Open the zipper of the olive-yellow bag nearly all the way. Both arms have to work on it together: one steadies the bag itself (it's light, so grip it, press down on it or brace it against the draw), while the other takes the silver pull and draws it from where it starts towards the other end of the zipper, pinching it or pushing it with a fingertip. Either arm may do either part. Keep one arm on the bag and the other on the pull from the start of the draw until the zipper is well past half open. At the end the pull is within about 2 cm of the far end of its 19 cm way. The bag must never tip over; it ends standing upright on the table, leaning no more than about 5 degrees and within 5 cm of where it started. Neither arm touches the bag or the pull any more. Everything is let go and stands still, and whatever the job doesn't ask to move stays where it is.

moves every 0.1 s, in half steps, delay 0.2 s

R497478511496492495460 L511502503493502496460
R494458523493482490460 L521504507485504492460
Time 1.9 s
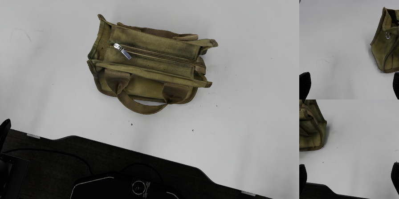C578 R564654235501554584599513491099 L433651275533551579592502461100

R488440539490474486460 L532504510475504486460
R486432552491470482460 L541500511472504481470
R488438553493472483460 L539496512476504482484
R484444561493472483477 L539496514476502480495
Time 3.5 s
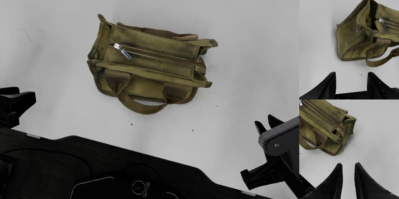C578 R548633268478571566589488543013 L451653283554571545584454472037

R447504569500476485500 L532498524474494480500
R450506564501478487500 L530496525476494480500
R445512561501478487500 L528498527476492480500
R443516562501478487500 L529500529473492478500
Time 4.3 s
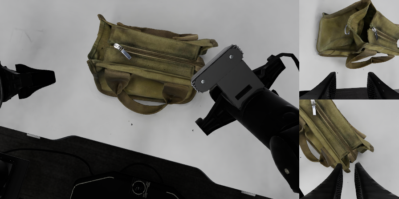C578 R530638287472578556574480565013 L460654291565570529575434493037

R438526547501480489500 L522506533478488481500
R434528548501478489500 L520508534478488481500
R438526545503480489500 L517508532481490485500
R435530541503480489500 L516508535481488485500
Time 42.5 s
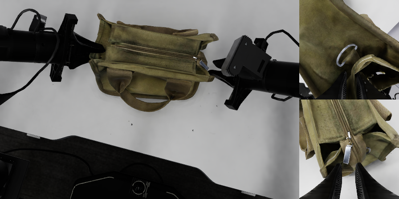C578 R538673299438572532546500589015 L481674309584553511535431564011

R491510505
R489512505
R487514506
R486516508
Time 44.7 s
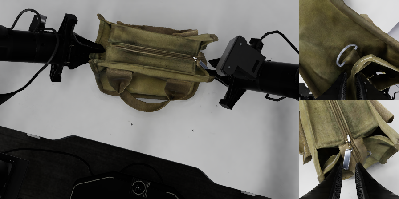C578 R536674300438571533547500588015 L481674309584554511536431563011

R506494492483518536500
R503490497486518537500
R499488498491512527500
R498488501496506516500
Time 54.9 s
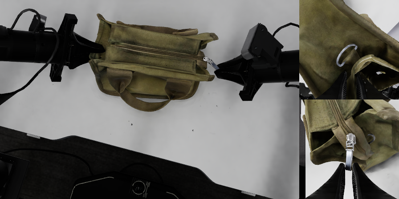C578 R541676299425565512541532585007 L481674309584554511535432564011

hold
hold
hold
R508494498502504499513 L491494498500498500526
R515488496501508498513 L481486497500496500526
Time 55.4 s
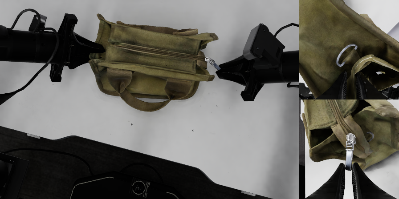C578 R542676299425565512541532585007 L481674309584554511535432564011

R529478494503518497508 L463476494500492500518
R534466495505524496500 L451476489501490502500
R529470500505522496500 L459486489499494504500
R526474505505522496500 L463490488499494504500
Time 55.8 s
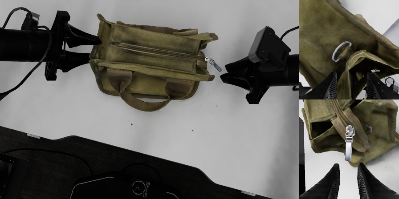C578 R545675297426566514544531584020 L478670309584552515532430564035

R525478507505520496500 L466490489499494502500
R525478507505520496500 L468490490499494502500
R521480509505518496500 L473494491
R519482507505518496500 L477498492499498504500
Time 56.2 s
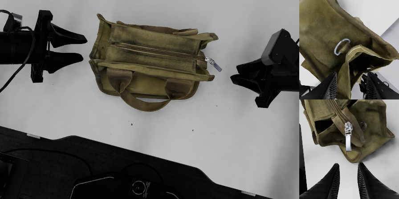C578 R550672296428566521551530581020 L472666308584552518529430566035

R517484508505516496500 L479500491499498504500
R515486508505516496500 L479500493499496504500
R515486508505516496500 L479498493
R515486510505516496500 L481500493
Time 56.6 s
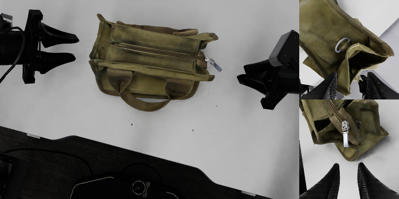C578 R552670296430567525555528579020 L469664308583552520528430566035

R512488511504514499500 L486502494
R507490510504512499500 L492506494
R505492509504510499500 L495506497
R503492510504510499500 L495506497
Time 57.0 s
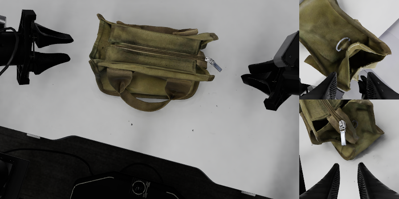C578 R554669295431567528558527577020 L467663307583552521527431567035

R503492512504510499500 L495506497
R503492512504508499500 L495506497
R501494510504506499500 L496506499
R500496508 L498506499
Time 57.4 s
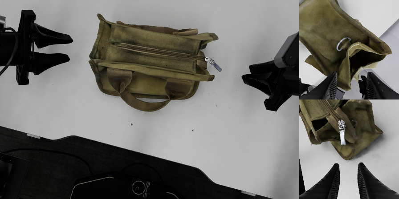C578 R554668296432568529559526577020 L466663307583553520527431567035

R499496504 L498504501
hold
hold
hold
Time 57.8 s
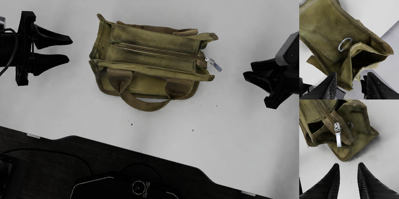C578 R555668297433567531561525575020 L466663307582553520528431567035

hold
hold
hold
hold
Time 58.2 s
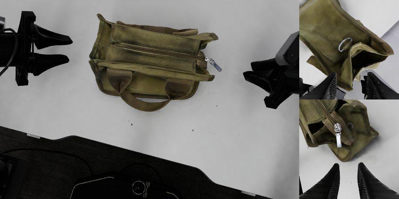C578 R555668297433567532561525575020 L466663307582553520528431567035

hold
hold
hold
hold
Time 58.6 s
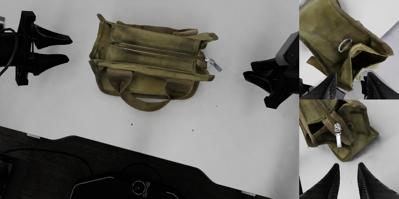C578 R555668297433567532561525575020 L466664307582553521528431567035

hold
hold
hold
hold
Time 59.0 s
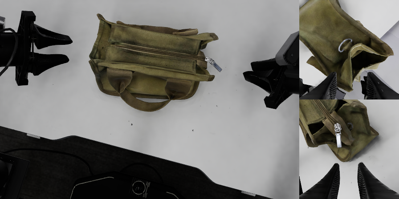C578 R555668297433567532561525575020 L466664307582553521528431567035

done
